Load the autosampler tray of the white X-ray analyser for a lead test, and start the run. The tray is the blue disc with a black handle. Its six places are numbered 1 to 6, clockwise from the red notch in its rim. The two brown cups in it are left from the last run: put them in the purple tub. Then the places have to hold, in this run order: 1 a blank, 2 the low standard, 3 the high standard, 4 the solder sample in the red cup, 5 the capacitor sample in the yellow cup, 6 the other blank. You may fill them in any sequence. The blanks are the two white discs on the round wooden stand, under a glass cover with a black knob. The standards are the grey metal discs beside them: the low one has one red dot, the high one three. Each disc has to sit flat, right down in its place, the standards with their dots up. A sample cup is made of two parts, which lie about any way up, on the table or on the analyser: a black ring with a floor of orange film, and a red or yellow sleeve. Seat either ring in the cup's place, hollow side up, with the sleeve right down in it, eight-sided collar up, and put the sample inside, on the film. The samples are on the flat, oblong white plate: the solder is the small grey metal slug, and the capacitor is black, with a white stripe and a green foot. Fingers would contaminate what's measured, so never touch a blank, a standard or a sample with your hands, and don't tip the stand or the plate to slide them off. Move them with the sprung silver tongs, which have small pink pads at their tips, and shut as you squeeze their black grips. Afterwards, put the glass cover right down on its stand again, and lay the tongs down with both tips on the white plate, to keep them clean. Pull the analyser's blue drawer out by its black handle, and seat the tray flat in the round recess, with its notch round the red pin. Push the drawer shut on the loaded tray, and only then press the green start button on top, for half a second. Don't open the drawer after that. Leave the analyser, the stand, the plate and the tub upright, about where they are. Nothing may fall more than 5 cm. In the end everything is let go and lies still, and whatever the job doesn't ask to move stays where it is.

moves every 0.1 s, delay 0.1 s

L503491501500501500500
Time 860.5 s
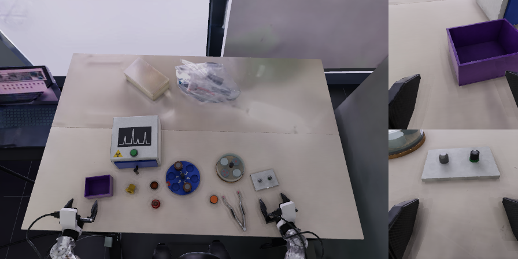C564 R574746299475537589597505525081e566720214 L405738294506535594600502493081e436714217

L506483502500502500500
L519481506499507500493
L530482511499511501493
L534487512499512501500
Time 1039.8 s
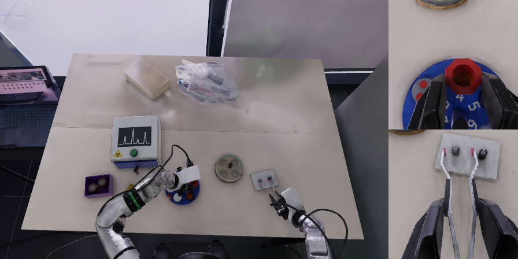C564 R575736295468571562589501545030e586697221 L502738309559579517529498404030e444692271

L503497499
L502498500
L501498500
hold
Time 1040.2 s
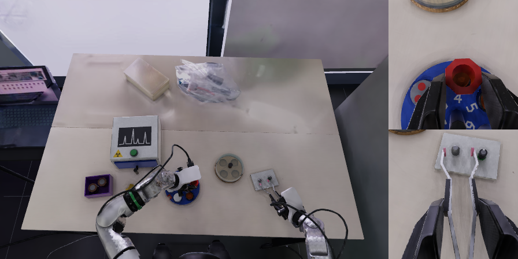C564 R575736295468571562589501545030e586697221 L503737309560578516528497404030e444692272

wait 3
L501503500
L502507499
L502507499
L501509500
L501509501
L500508502
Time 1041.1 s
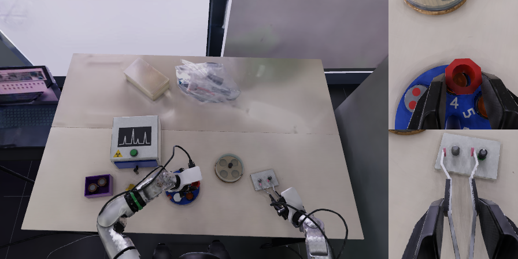C564 R575736295468571562589501545030e586697221 L505739308562577514527496404030e444693272

L499506502
L498505501
L497505501501499499490
L497505500502499497490
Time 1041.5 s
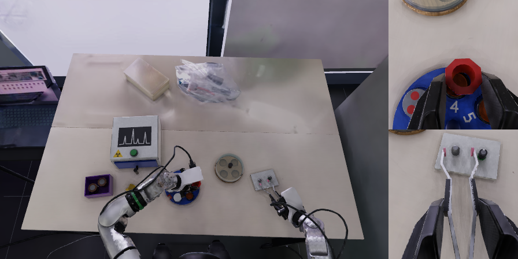C564 R575736295468571562589501545030e586697221 L505739308562577515527496404030e444694271

L495506500503499494490
L494505500504499491490
L494506499504499488490
L494507499504499487490
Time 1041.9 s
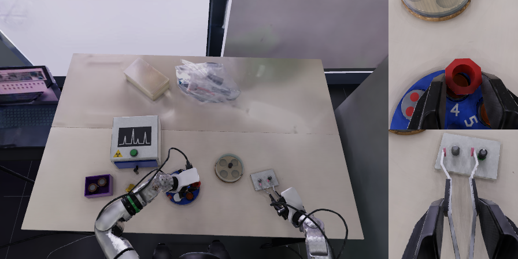C564 R575736295468571562589501545030e586697221 L505740308570569518527497404030e442696268

L495506500503500492490
L495506500
L495507499
L495507498
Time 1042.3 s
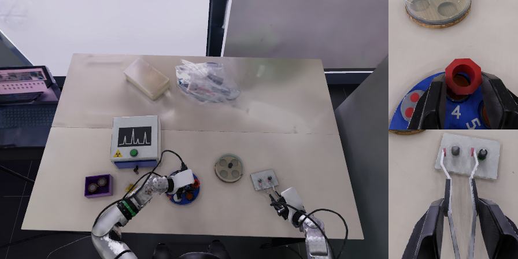C564 R575736295468571562589501545030e586697221 L505739308578560520526498404030e439699265

L495507499498498502490
L495507499498498502490
L495507498498499502490
L496506499
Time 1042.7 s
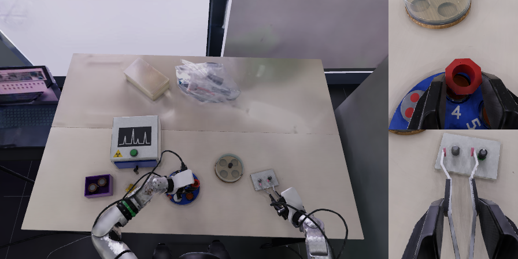C564 R575736295468571562589501545030e586697221 L505739308578559520526498404030e439699265

L496504499498499504490
L496503499497499507490
L496500499496499511490
L497498498495499512490
L500494497494500513490
